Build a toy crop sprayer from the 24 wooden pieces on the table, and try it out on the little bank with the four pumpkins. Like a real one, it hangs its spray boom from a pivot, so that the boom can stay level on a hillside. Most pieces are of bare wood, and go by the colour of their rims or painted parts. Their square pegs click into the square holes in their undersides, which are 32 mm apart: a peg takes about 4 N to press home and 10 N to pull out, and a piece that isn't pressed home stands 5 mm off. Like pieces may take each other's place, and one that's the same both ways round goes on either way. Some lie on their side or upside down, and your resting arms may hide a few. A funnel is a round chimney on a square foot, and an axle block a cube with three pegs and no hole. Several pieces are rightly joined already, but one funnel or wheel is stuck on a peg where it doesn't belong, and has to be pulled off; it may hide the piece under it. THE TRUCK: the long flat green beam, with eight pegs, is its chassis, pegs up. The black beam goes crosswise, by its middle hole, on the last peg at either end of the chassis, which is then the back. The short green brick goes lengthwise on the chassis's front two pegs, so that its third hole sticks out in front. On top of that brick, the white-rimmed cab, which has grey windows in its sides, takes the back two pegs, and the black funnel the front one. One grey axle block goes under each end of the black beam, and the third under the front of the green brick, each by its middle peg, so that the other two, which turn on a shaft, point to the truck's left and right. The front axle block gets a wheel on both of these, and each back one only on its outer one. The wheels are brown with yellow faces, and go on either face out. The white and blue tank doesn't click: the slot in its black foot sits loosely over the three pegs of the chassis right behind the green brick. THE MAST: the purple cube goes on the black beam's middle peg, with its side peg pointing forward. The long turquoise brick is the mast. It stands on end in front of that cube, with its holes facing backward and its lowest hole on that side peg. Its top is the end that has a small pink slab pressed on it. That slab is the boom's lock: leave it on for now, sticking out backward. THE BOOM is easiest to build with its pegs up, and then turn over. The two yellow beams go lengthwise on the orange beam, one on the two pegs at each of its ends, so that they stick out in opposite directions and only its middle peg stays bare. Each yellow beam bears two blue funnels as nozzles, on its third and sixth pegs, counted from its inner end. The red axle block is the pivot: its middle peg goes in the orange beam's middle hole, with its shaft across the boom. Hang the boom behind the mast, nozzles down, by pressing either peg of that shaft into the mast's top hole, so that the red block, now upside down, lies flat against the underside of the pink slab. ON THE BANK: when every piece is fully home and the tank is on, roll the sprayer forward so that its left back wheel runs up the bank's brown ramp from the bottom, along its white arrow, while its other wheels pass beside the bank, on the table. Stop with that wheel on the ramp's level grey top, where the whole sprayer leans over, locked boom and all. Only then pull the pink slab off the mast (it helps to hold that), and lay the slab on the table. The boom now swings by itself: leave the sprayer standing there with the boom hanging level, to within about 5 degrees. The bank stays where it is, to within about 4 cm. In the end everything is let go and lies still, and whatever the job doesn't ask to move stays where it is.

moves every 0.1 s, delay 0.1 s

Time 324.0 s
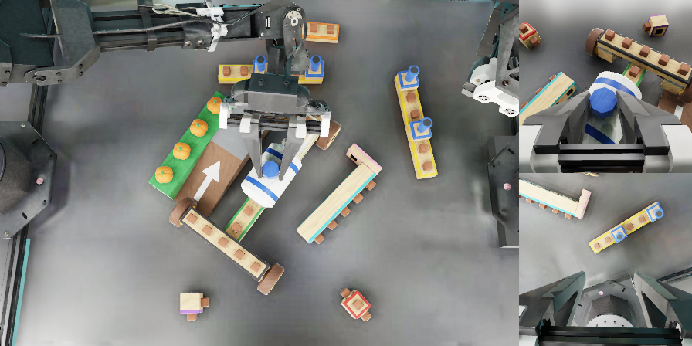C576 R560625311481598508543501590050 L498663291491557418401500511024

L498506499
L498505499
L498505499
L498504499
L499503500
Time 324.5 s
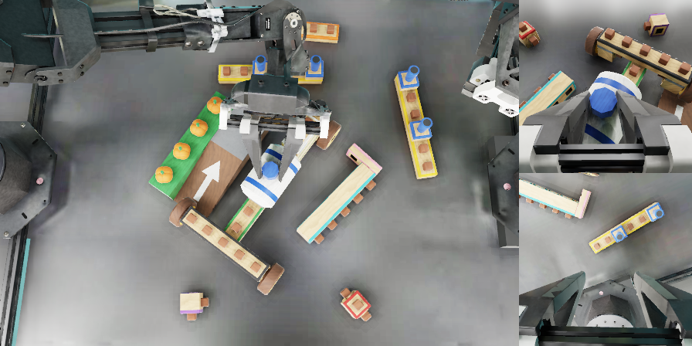C576 R560625311481598508543501590050 L498664290491556418401500511024

L499503499
L499502499
L499502499
hold
hold
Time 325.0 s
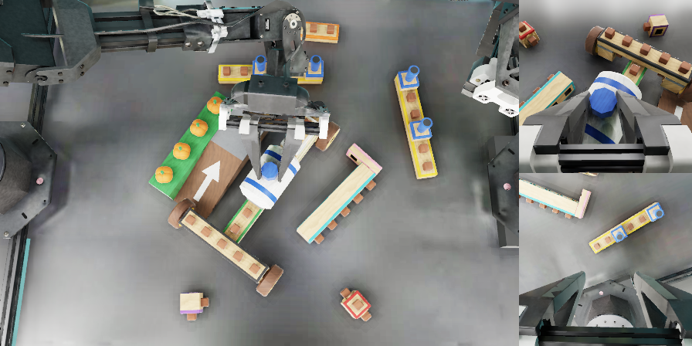C576 R560625311481598508543501590050 L498664290490556418401499511024

hold
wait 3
L500500500500500501515
L500501500500500501515
L500500499499501500512
L501497500
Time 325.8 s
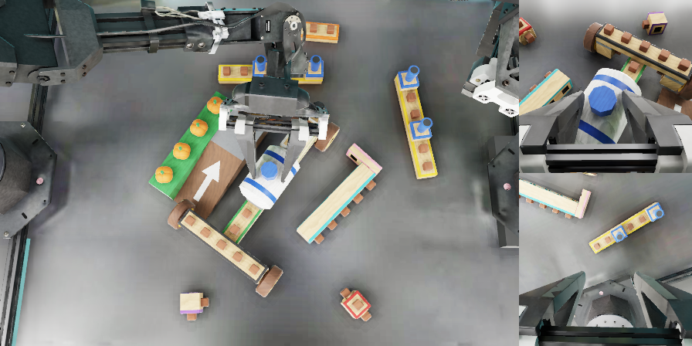C576 R560625311481598508543501590050 L497665291489556418401498511037

L502497500
L502496500
L501497499
R500500500500500500512 L501496502
R500499500501500500512 L502495504
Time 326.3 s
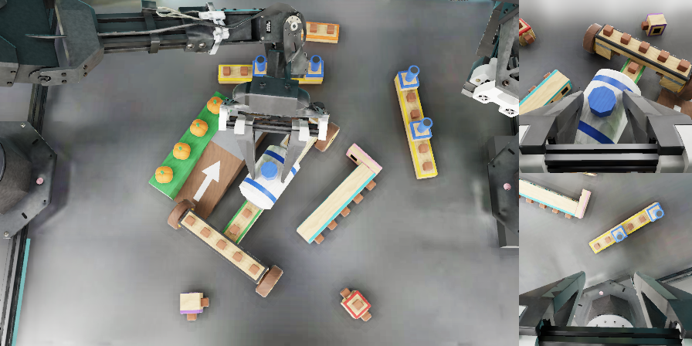C576 R560625311481598508543501590052 L497665290489556418401498511037

R500500500500500500507 L500488511502498502500
L498481518504496504500
R495500501500499500500 L485468521513487513513
R491500502 L473454521522479520513
R467500500501497501500 L459444516528471523507
